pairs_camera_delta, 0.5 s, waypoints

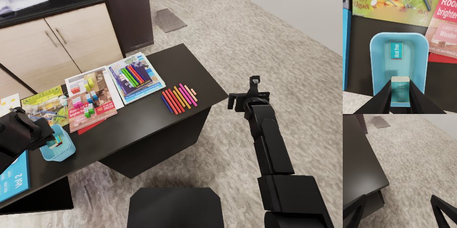R 302 -78 642, 10 -46 88, 99 -2 -13, 99. L -442 94 550, -13 36 92, 76 -57 33, 24. Base. Camera 615, 0 -50 -87

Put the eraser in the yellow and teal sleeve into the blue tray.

L: position x=+0 y=+3 z=-2 rotation rx=+0.0 ry=+0.0 rz=+0.3 grip=-13 | base forward=+0 left=+0 turn_left=+0.0
